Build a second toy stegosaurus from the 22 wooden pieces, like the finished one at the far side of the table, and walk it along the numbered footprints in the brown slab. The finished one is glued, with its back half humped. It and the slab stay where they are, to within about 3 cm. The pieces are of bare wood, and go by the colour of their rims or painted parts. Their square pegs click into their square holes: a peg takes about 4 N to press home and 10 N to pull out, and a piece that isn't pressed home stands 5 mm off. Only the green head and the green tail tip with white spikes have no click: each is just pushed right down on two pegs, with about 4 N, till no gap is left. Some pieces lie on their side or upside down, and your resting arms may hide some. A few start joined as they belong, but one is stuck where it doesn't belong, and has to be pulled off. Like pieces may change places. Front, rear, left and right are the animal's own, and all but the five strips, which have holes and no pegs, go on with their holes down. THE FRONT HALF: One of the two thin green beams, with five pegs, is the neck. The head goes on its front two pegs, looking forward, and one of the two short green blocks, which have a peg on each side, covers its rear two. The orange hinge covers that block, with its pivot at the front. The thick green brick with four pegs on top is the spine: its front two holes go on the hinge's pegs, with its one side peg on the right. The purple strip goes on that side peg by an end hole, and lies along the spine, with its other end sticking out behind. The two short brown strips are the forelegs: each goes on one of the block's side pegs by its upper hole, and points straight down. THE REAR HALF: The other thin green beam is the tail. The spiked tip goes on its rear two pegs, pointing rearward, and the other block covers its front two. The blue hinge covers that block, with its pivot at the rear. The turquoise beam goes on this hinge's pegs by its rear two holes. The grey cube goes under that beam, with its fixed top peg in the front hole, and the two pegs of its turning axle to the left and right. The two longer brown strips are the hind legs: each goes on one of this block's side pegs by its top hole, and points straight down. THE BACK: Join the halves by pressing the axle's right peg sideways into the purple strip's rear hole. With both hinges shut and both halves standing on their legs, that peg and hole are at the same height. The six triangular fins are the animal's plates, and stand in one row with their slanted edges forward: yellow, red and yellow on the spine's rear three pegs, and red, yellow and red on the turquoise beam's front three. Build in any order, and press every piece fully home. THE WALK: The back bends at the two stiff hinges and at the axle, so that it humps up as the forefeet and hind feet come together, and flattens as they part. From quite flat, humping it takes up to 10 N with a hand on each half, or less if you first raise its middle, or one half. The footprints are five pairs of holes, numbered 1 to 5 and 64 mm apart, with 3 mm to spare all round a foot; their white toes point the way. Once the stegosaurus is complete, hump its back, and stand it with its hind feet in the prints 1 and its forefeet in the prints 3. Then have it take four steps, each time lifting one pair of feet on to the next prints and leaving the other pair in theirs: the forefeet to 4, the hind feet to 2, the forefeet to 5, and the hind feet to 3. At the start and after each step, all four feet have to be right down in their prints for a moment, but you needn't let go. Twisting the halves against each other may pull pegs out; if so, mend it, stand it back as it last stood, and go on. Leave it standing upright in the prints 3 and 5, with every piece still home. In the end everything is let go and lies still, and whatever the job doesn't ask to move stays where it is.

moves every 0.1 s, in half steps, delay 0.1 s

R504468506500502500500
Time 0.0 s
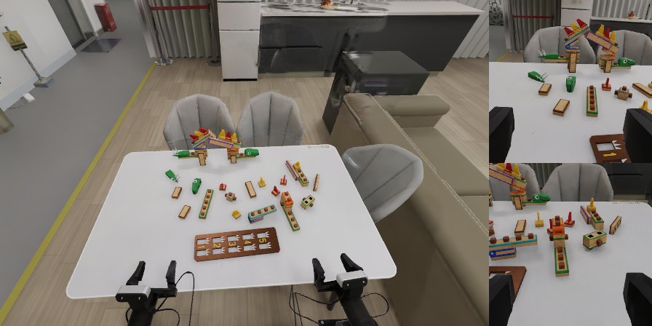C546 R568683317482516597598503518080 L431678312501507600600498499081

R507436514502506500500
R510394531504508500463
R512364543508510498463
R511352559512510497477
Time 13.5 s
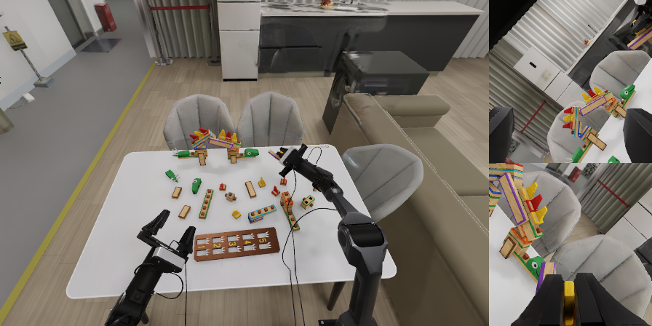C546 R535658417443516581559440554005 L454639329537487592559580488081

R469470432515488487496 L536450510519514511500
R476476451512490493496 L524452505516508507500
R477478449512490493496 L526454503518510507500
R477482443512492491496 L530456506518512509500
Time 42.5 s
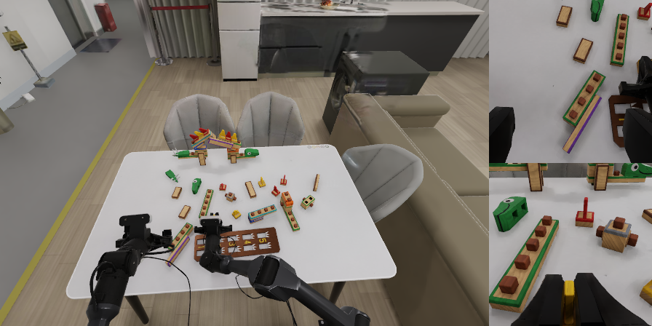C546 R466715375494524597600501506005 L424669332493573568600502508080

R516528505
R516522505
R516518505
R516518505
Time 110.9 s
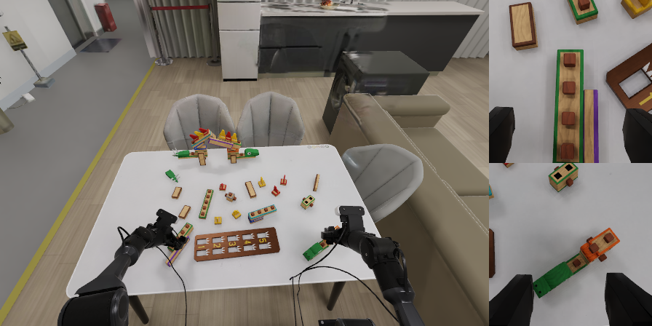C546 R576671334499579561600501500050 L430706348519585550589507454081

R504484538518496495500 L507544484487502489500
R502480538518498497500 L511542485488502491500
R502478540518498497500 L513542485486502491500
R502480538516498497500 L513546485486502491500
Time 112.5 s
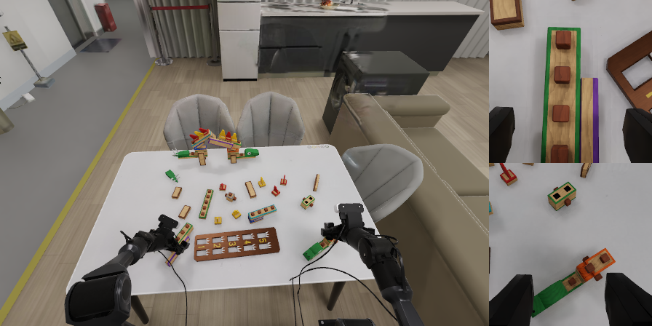C546 R576669339500574567600498502050 L431715347522586545589501454081

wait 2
L496504498500498500500
L492510494
L496518500
L502524508
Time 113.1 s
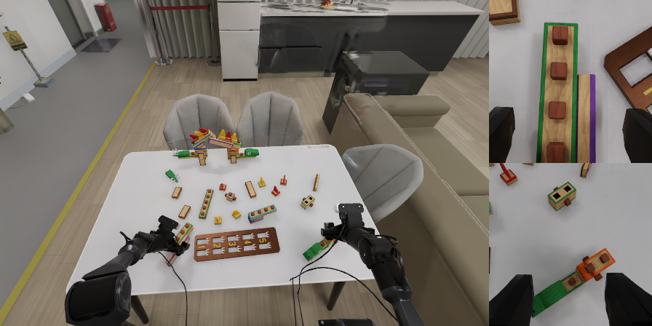C546 R576669339500574567600498502050 L431716346523587544589500454081

L501518510
L501516514
L503514514
L503516514
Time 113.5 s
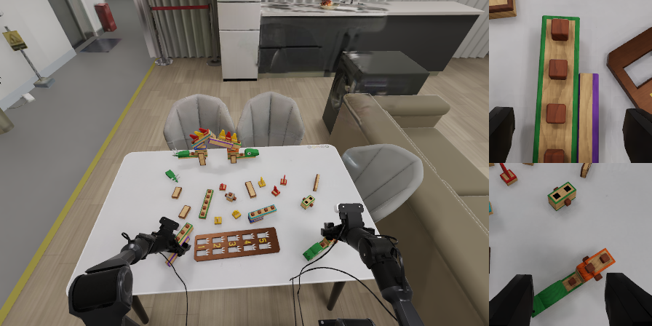C546 R576669339500574567600498502050 L432720347523587544589499455081

L503512514
L503510514
L503510516
L503508514
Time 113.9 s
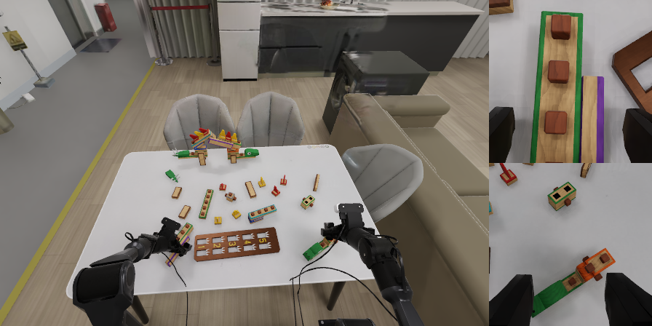C546 R576669339500574567600498502050 L432723348522587544590499456081

L501504514
L501498512
L499494510
L499492510
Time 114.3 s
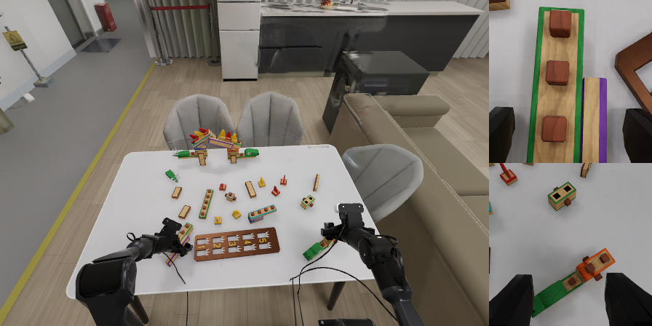C546 R576669339500574567600498502050 L432724348522587544590499456081

L499492510
L499492510
L500492508
L500494506
L502496504
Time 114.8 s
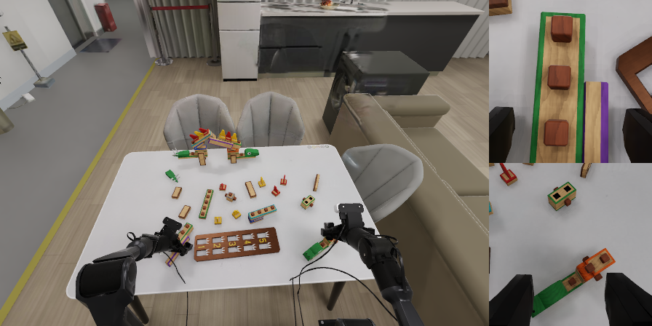C546 R576669339500574567600498502050 L432724349522587544589500455081

L500496502
hold
hold
hold
L500500500500500500460
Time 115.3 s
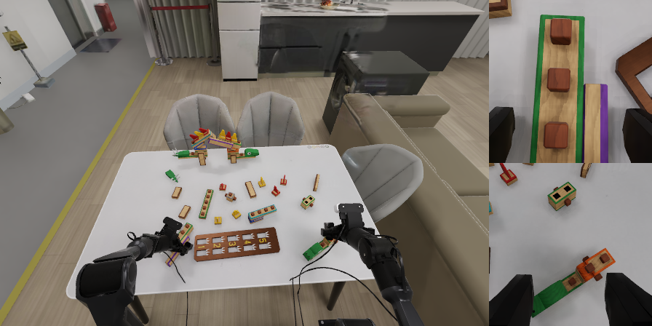C546 R576669339500574567600498502050 L432723349522587545589501455081

L500500500500500500460
L498492500500500500460
L496482500500500500460
L508456504500502498460
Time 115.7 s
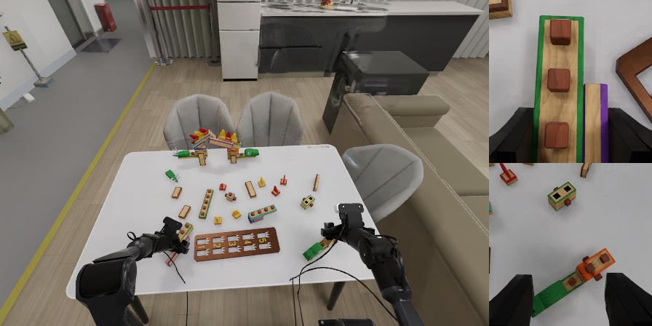C546 R576669339500574567600498502050 L432723349521587545589502454048

L521434511502506494460
L549414520502518494490
L571406530500528494490
L592414533498536496490
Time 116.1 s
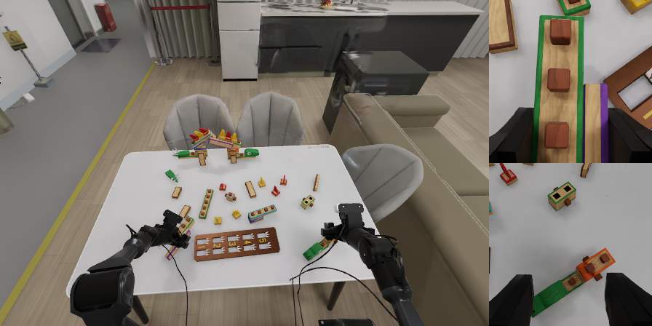C546 R576669339500574567600498502050 L437710354527585545584502446048

L601426531498540496490
L597446523498538498490
L589462519498534498490
L575476514496528498490
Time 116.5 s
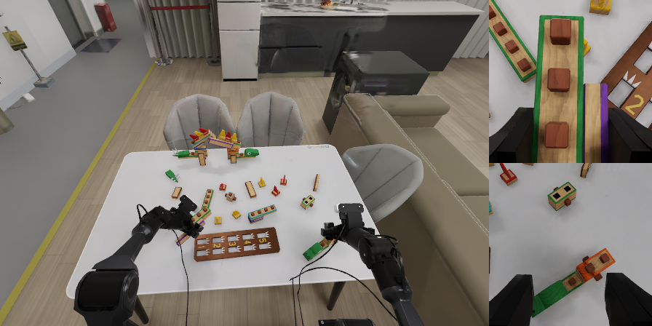C546 R576669339500574567600498502050 L453699358537585536569501427048

L575482512498528498490
L582482510498528498490
L576484510500526498490
L580488504500528498490
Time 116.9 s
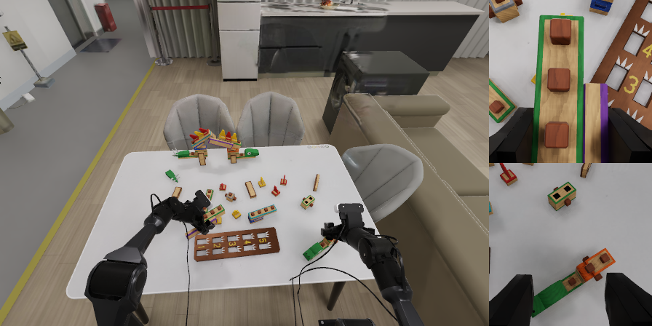C546 R576669339500574567600498502050 L466697359543586528554500416048

L584492502500530498490
L576492500500528498490
L578496496500528498490
L583500492500530498490
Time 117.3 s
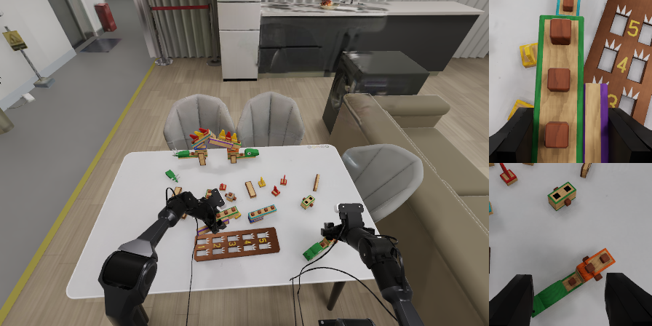C546 R576669339500574567600498502050 L478697359546587519539499408048

L579502490502528498490
L581510486502528498490
L581516484500530498490
L575514484500526498490
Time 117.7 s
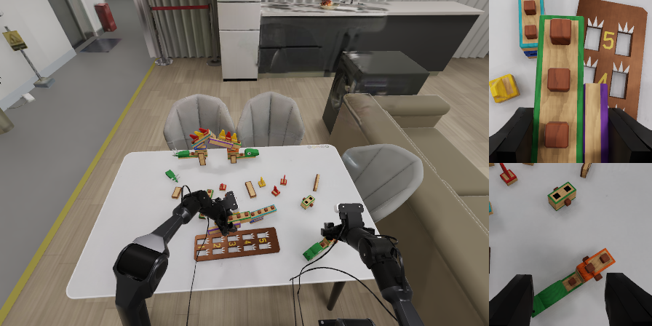C546 R576669339500574567600498502050 L490700357548587511523500403048

L569524483502524498490
L565530485502522498490
L547520490502514496490
L536520496504510496490
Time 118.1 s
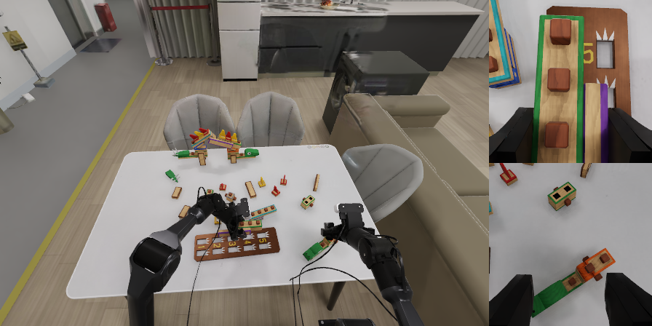C546 R576669339500574567600498502050 L499708354547588502508498400048

L530518500504506494490
L526510503504502494490
L522512503504500492490
L518512503504498492490
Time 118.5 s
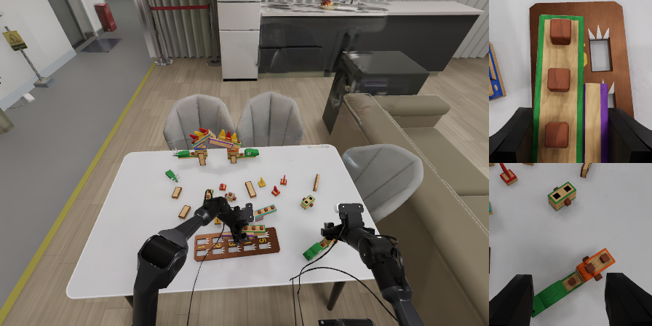C546 R576669339500574567600498502050 L501712353546589501504499400048

L516508503502496494490
L514508499500496494490
L514506497500496494490
L512506499502496494490
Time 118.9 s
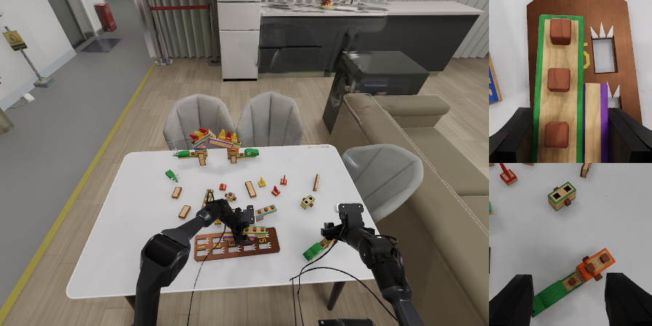C546 R576669339500574567600498502050 L502716353547588501503499400048

L512502499502496494490
L512500499502496494490
L512502497500496494490
L512500497500496494490
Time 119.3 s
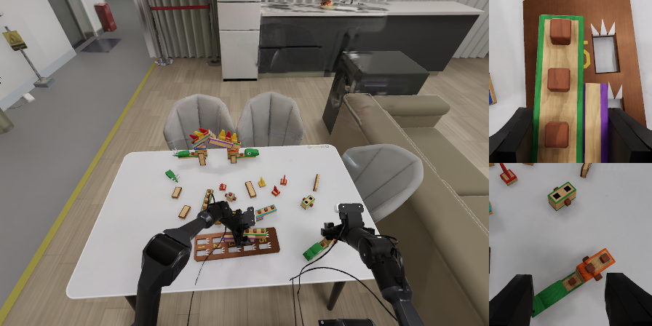C546 R576669339500574567600498502050 L503718353547588501503500400048

L510496499500496494490
L510492499500496494490
L510490499500496494490
L508488500500496494490
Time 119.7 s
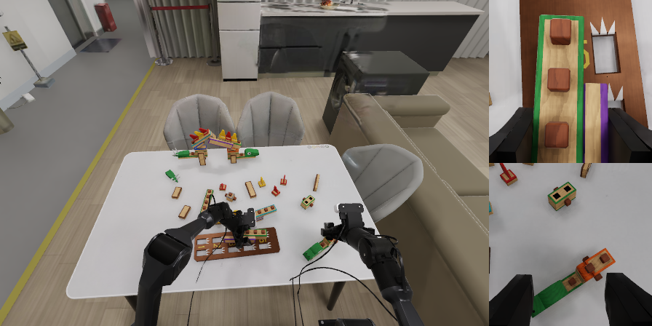C546 R576669339500574567600498502050 L503719353547588501503500400048

L508488500502496496490
L506488500
L504490500
L504490500
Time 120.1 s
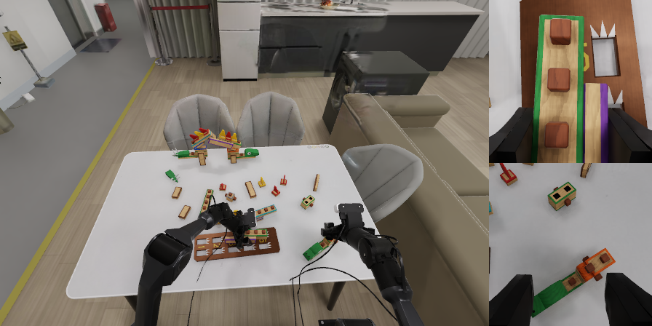C546 R576669339500574567600498502050 L504719353548588502504500400048

L502492502
L502494500
L500498500
hold
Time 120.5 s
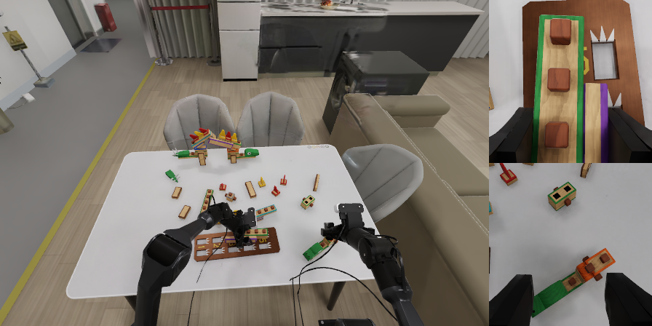C546 R576669339500574567600498502050 L504718353549587502504500400048

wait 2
L500506500
L500512502
L500512500
L498516502
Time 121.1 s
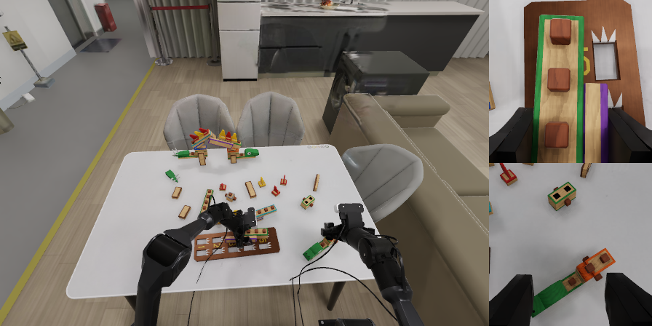C546 R576669339500574567600498502050 L504718353549587503505501400048

L498520502
L498522502
L496522502
L496518500
